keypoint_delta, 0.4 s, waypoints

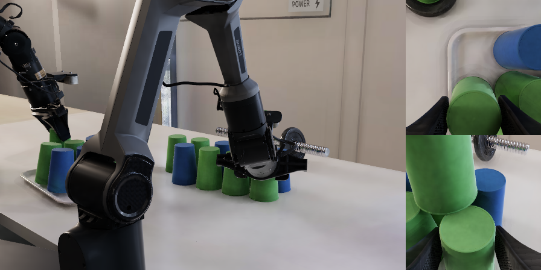R 121 261 883, 21 44 88, 97 0 -23, 49. L -329 222 1047, 28 93 25, 63 2 -78, 45. Camera 321, 0 21 98, 100 0 0

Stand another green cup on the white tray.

R500500500504500499495500501 L506516502496500503503499497
